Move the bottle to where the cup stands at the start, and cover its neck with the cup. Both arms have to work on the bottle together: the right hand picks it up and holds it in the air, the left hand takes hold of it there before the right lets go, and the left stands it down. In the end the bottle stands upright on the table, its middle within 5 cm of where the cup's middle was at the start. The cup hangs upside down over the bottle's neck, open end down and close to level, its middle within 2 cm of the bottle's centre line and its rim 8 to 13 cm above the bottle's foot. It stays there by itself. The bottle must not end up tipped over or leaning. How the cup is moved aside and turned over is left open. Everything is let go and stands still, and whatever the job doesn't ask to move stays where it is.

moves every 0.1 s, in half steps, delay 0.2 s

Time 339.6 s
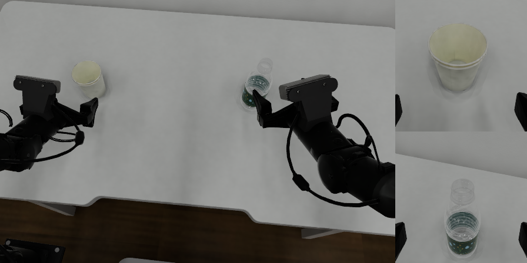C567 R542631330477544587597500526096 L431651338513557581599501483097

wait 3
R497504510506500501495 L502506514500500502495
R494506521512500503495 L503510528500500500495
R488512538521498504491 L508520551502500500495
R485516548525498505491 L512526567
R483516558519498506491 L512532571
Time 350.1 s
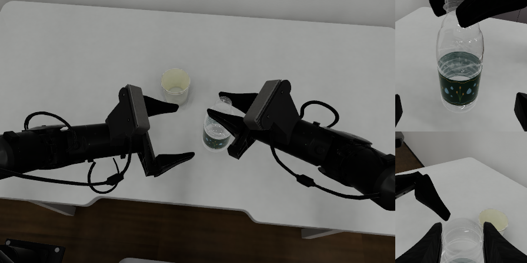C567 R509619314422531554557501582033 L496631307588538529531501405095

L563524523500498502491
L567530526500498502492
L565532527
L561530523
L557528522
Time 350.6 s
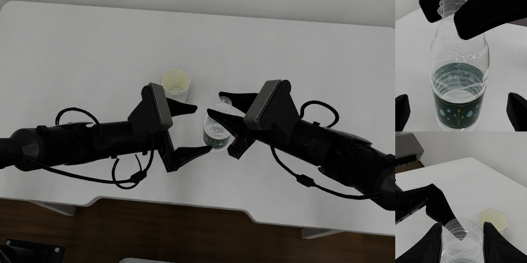C567 R509619314422531554557501582033 L504633309588537528531500405082

L542522517
L532518514
L519514508500500504495
L511510505500500504495
L506508503500500504491
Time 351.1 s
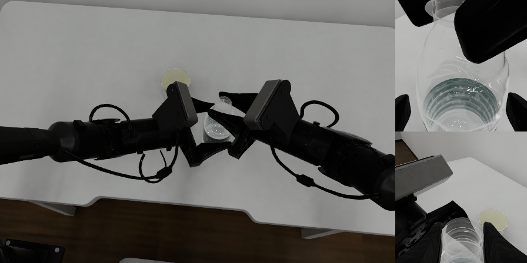C567 R509619314422530554557501582033 L514638313588537529531499405080

L504508504500500504491
L504506504500500502491
L504506502500500502491
L504506500500500502491
L502504502500500502491
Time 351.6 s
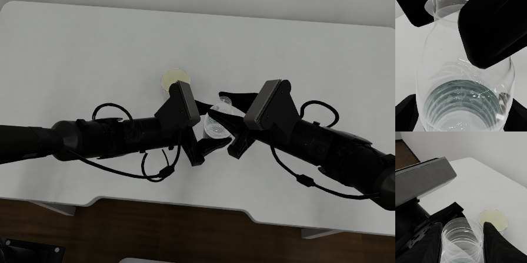C567 R509619314422530554557501582033 L515638313588538529531500405067

L500504504502500502491
L500504502500500502495
L500502502500500502495
R500500498500498500522 L498502502500500502495
R498500498500498500522 L498502502500500500506
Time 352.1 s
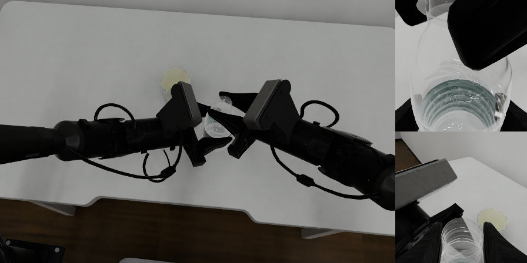C567 R509619314422531555557500582033 L515638313588538529531500405060

R500502498500500500513
R502508496 L504482498503502494500
R502510496 L504478498503502494500
R504510496 L504480498503502494500
R511508491 L504482500501500494500
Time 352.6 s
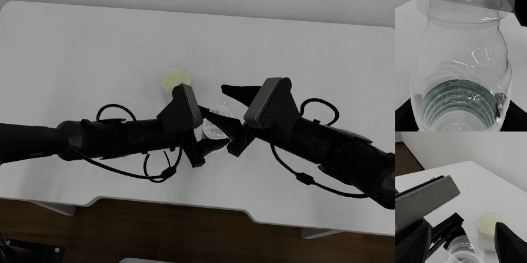C567 R508618315421529555557500582053 L515642313586542529532500405060

R517504488 L502486500
R530496478 L490492497
R543490471 L477498497
R547486470 L454502503500492500500
R543486475 L433506512500488500500
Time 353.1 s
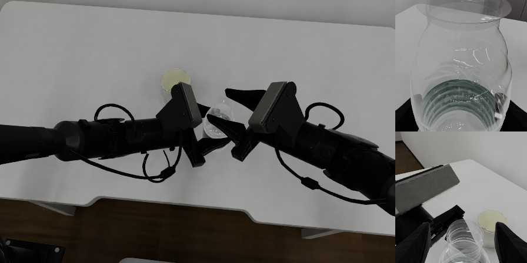C567 R511618312422529555558500582053 L515639313588539529531500405060

R526490497500502502540 L420506525500482500500
R510496519502506504540 L420506537500476500500
R501500530502510504529 L428506540500476500500
R492506551502514502510 L429506544500474500500
R484512568502518500500 L427506547500472500500
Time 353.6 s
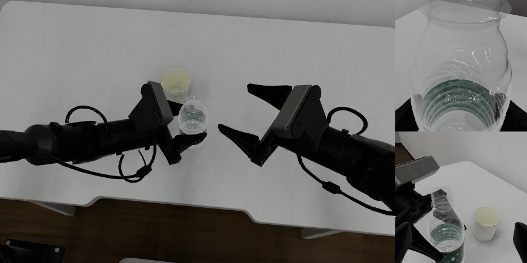C567 R517615311422528557559501581090 L501639317584539537540500408060

R481518577502520500500 L427508549498472500500
R479530577500522496500 L427508549498472500500
R476540575497522494500 L425508551498472500500
R476546571495522493500 L427508549500472500500
R473556563493520491500 L427508549500472500500
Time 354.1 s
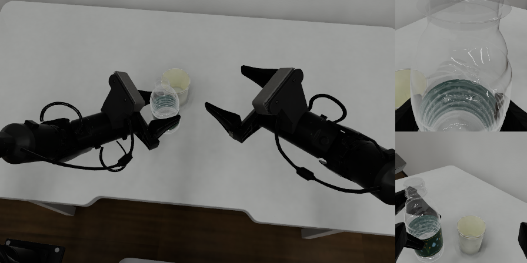C567 R513618323429526565568501574095 L486640326576539552557501418060

R470566556489520489500 L425508549500470500500
R469568548488518487500 L427508549498472500500
R470574538486516485500 L425510549498472500500
R469578530484514486500 L425510549498472500500
R468578522484512486500 L427512547498472500500
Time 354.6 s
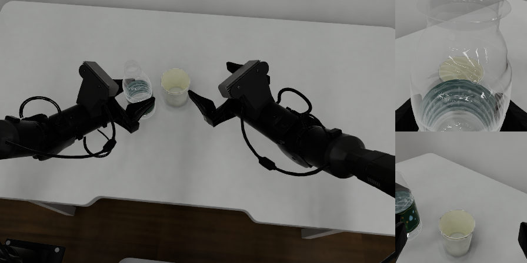C567 R507630334440535572577502564095 L471641337564538566572501430060

R469576514484510486500 L427514549498472500500
R471570509486508485500 L425516551498472500500
R475562507486506487500 L425514551498472500500
R480550504489504489500 L426514553498472498500
R486538502491502491500 L426514553498470498500
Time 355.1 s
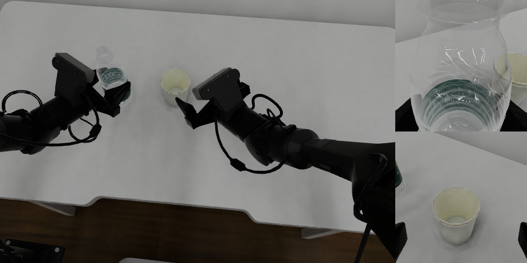C567 R501643337448546572581501558095 L458642345552539576583501444060

R488530501493502493500 L427514551498472500500
R492520501497500494500 L431524548498474500500
R496512500 L437532546498476500500
R498506500 L452532534498482500500
R498504502 L468536522498488500500
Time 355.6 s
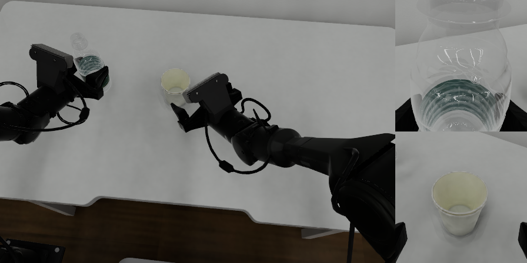C567 R498651337452552571583500556095 L442644356535538586592501462060

R498504500 L480538516500492500500
R498504500 L487540512
R498504500 L491532509
R498504500 L493526507
L497524506
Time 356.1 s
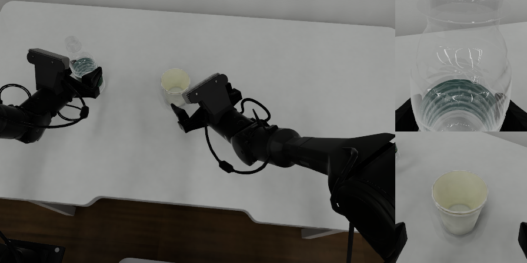C567 R498651337452553570583500556095 L436650359529539587595501468060

L496524504
L496524504
L496522504
L498522502
L498520502
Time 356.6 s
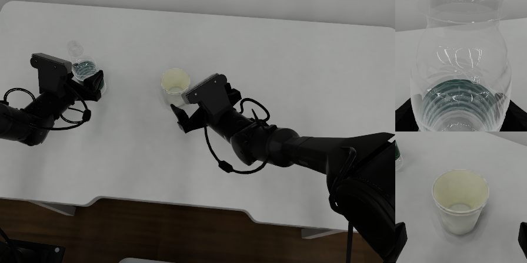C567 R498652337452553570582499557095 L436654359529538588595501468060

L498516502
L498512502
L498512502
L498512500
L498512500
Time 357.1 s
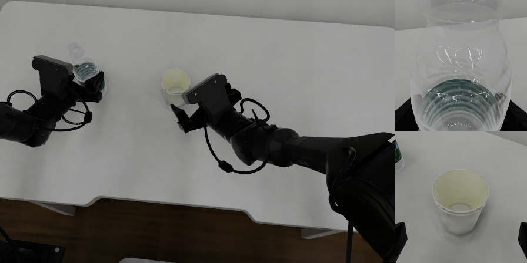C567 R498652337452553570582499557095 L436656360529538588595501469060

L498512500
L498512500
L498512500
L498510498
L498510496
L500510496
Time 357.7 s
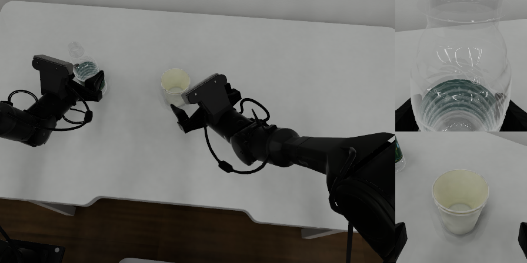C567 R498652337452553570582499557095 L436656360529537588595501469060

L500510496
L500510496
L500510496
L500508496
L500508496
L500508496
L500508496
L500508496
L500506496
L500506498
L500506498
L500506498
L500506498
L500506498
R491506511500500500495 L500506498
R484514520500500500495 L500506498
R472526533500500500494 L500504498
R465534542 L500504498
R463538548 L500504498
R463536548 L500504498
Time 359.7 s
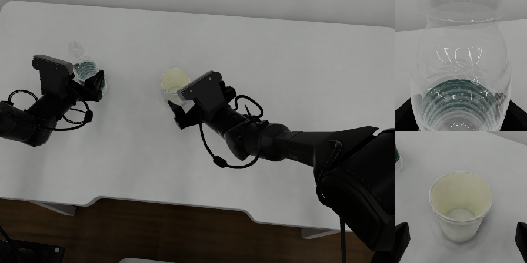C567 R495654341452553570583500556089 L436656360529537589595500469060

R469532546
R473528541
R479522531
R486516522
R493508511500498500495 L500502498498498500527
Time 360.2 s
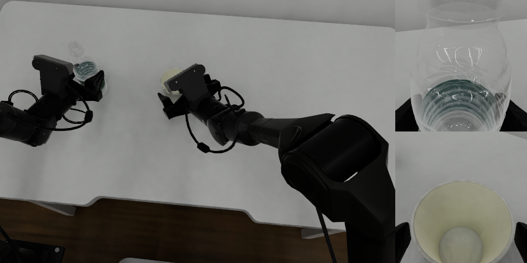C567 R488661350452553570583500556089 L436656360529537589595501469060

R497502506500498500495 L500502498498498500527
R500500502500500500491 L500492502504498498517
R502498502500500500491 L505470511511500495500
R502498502500500500491 L505468511511500495500
R502498502500500500491 L505474509509500495500
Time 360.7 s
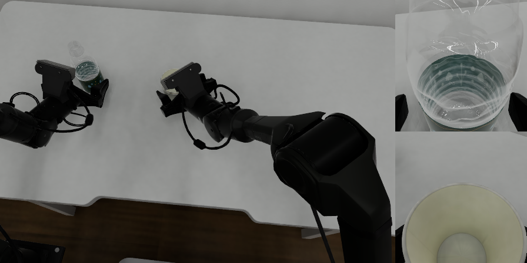C567 R486664352452553570582499557079 L435661359526543586595501470086

R502498502500500500491 L503478508508500497500
R500498502500500500491 L503482506506500497500
R500498500500500500491 L502488504
R500498500500500500491 L502494504
R500498500500500500495
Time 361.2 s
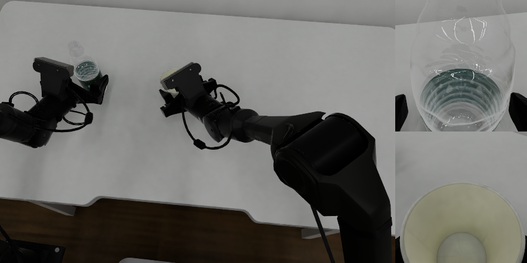C567 R486664352452554570582499557065 L435658359527539588595501470086

R500498500500500500495
R500490500500500500495 L497498492
R500482500500500500506 L494496485
R500464498498502504500 L488490465498500500510
R500448498499504508500 L482486448498500500510
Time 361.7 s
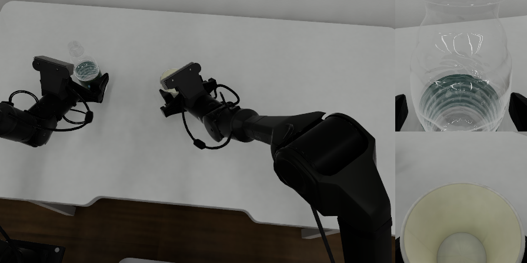C567 R486664352452554569582499557064 L435656360527538588595501470086

R499438494496508517500 L484478433498502496505
R499438488493512523500 L490472429497502492500
R500450480488516532500 L507466435496504484500
R499460472484520536500 L522462445496504478500
R499466470482522540500 L539462457494506468500
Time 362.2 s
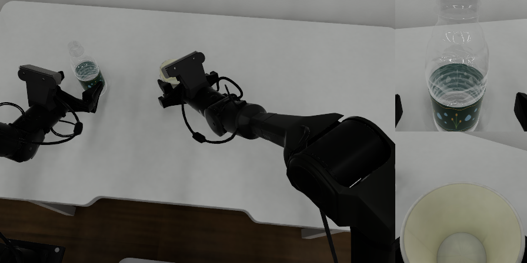C567 R486655353451552571584506554064 L433652351528538588595499470096

R497462472485522544500 L550462464492508465500
R499458474485522548500 L558466465489510461500
R501456474487522548500 L558466463487510461500
R503456473487522548500 L556470461484510462500
R503458473485522548500 L556472459482510464500
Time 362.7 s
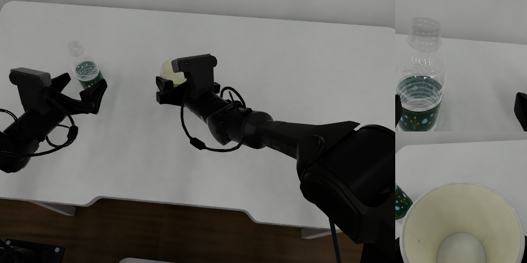C567 R486647347449547572585536537064 L441640343539530587591475467096

R505458473485522548500 L554474458482510464500
R505458473485520548500 L553474454480510464500
R507460473485520548500 L549476452480512466500
R509460473485520548500 L549476452478512466500
R511460473485520548500 L547478450478512468500
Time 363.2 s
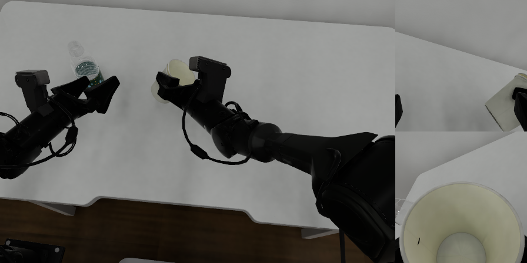C567 R487640342447539575574564519064 L453630336552524582578448465096

R513462474485520548500 L544480449476512469500
R515462474485518548500 L540480447476512469500
R515462472485518548500 L540482447476514470500
R517464472485516548500 L538482445474514471500
R517464472485516548500 L538482443474514471500
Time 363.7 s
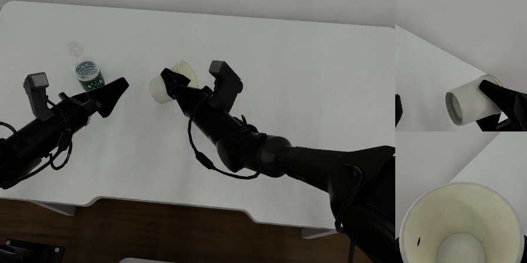C567 R489634337446532578552586501064 L463622327564518575559426467096

R519466474485516548500 L534484442473514473500
R519466472485516548500 L532486442473516475500
R516474480492512533500 L520498461480510484500
R518474480492512533500 L516500466481510488500
R520474480490510535500 L514500466483508490500
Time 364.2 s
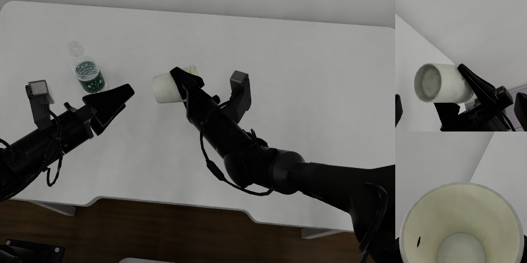C567 R492628332446525581525596487064 L470616317573512567538411474096

R516478482491508529500 L511504473485506492500
R516478482491508531500 L508508479490504497500
R516480482493508529500 L504510485492504499500
R518480480493510531500 L503510488492502499500
R515484486496508521500 L501512492494502501500
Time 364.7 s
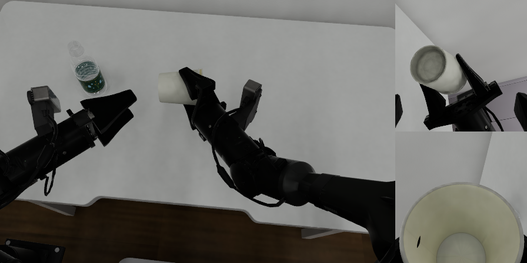C567 R495624328447520582502597477064 L473613311578510561527406481096

R513486488496506519500 L501514494
R513486488496506519500 L500514496496500504500
R515486486496506521500 L500514496497500506500
R513488488498506518500 L498516496497500506500
R513488490498506516500 L498516498
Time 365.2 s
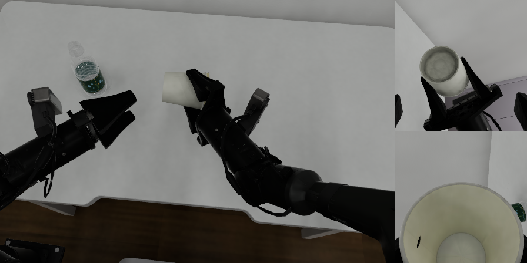C567 R497622326448517584487595473064 L474612310579510560525405483096

R511488491498506514500 L498512498
R509490493499504510500 L498510500
R507492495501502506500 L498506500
R507494495
R506496495
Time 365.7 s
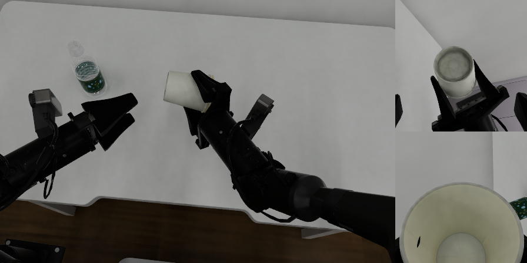C567 R498620325449515585478593470064 L474614310579512560527405484096

R506496497
R506496497
R504496498
R502498498
R502498500
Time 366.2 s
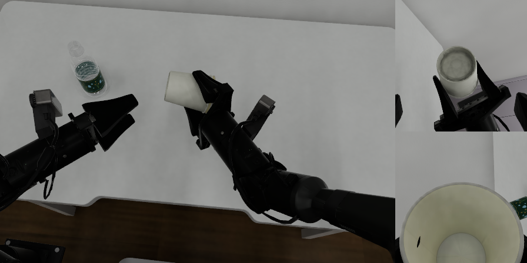C567 R498620324449514585477593471064 L474614310579513560527405484096

hold
hold
hold
L515502506500500500495
L528506515500500500495
L552508530502500500491
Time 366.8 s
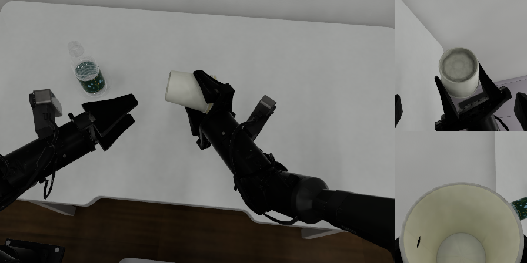C567 R499620324449513585476593471064 L473614310579513560527405484096

L567506543504498500491
L552498534504498498492
L550494536
L555494540
L561496543
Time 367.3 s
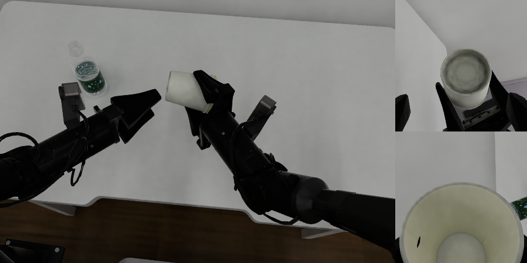C567 R499620324449513585476593471064 L483617315579515560529405486082

L559494544
L548494533
L537492524
L522494514504500498495
L513494507504500498495
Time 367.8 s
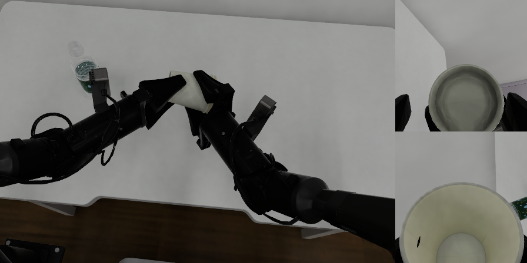C567 R499620324449513585476593471064 L492618322579515560529405485081

L508494503504500498491
L506492503504502498491
L506490503504502498491
L506492501504502498491
L506494501502500498491
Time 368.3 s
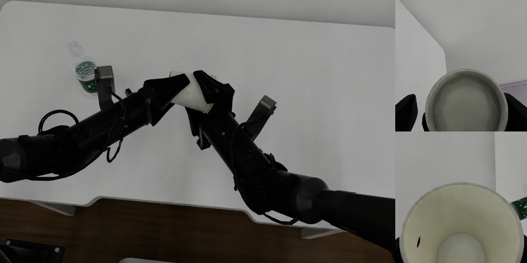C567 R499620324449513585476593471064 L494619324579514560528405485068

L502496502502500500491
L502500500500500502491
L502500500500500502491
L502502500500500502495
L502502500500500500495
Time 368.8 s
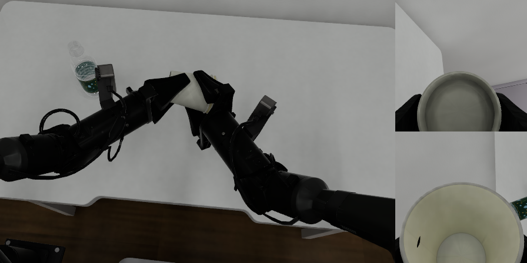C567 R499620324449513585476593471064 L495618324579512560527405484058

R498500500500500500524 L500502500500500500495
R498500500500500500524 L500502500500500500506
R498500500500500500515
hold
hold
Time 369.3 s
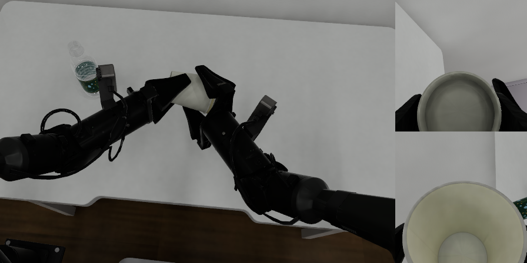C567 R499620324449513585476593471086 L495618324579513560528405484058

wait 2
R505498491
R510498485
R524496465500500500508 L493498495
R536496450500502500508 L487496491
R551496440500502500505 L477496495502498504500
R561494439 L470494497505496507500
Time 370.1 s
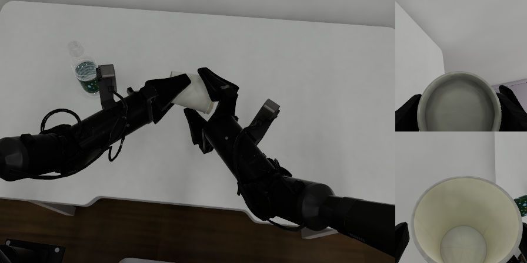C567 R500619321449513585476593471093 L495618324579513560528405484058

R555496451 L472494501505496509500
R557496457 L468500516508492519500
R563498456 L461502531511488527500
R558500463 L457502549514484537500
R545506473 L457498563517482540500
